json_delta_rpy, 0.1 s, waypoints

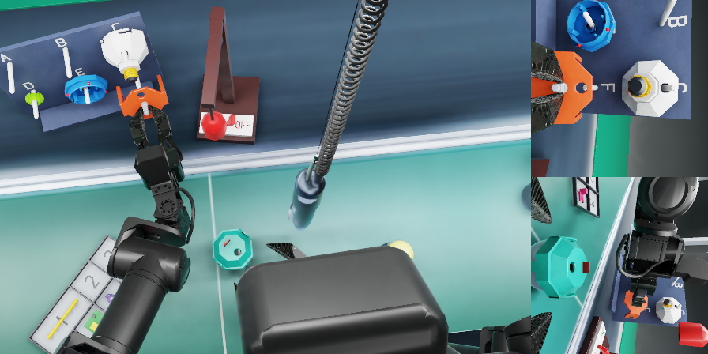R 255 72 56, 71 68 -17, 69 -72 1, 95. L 562 236 103, 95 19 -23, 19 -98 0, 14. Camera 69 50 1217, 29 -3 -96, -11 -99 0

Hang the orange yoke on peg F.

{"right": {"position": {"x": -0.2, "y": 0.2, "z": 0.0}, "rotation": {"roll": 0.0, "pitch": 0.0, "yaw": -0.1}}, "left": {"position": {"x": 6.6, "y": 1.9, "z": -1.7}, "rotation": {"roll": -0.1, "pitch": 0.0, "yaw": -0.1}, "grip": 0.00}}
